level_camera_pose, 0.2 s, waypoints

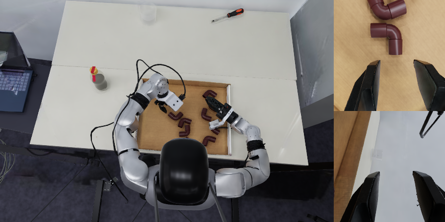R 183 885 345, -76 1 65, -12 -99 -11, 35. L 22 935 324, 25 93 -28, -69 -4 -73, 37. Camera 1003, 2 95 32, 100 -2 0
R546721336424501565488401489035 L506734331525593472431496427037

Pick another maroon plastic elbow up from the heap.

R546721336424501565488401489036 L507739329525592470431495428038
